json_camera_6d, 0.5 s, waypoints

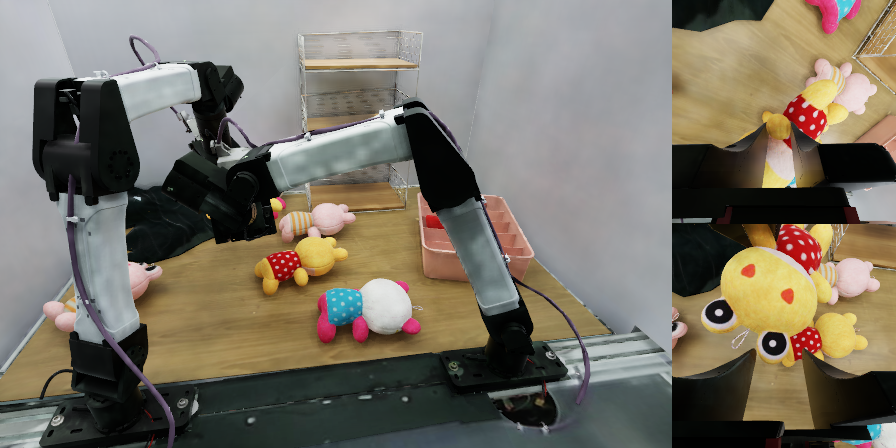R -173 8 708, -16 -6 99, 97 -19 15, 58. L -229 -88 803, -11 54 84, 75 -51 43, 25. Camera 533, 0 -86 -50
{"right": {"position": [-0.173, 0.008, 0.708], "rotation": [-0.176, -0.981, -0.084, 0.971, -0.187, 0.147], "gripper": 0.058}, "left": {"position": [-0.229, -0.088, 0.803], "rotation": [-0.657, -0.671, 0.343, 0.746, -0.511, 0.427], "gripper": 0.025}}

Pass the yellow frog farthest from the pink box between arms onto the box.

{"right": {"position": [-0.178, 0.007, 0.721], "rotation": [-0.169, -0.985, -0.046, 0.971, -0.174, 0.164], "gripper": 0.058}, "left": {"position": [-0.230, -0.097, 0.802], "rotation": [-0.660, -0.680, 0.319, 0.742, -0.523, 0.420], "gripper": 0.000}}
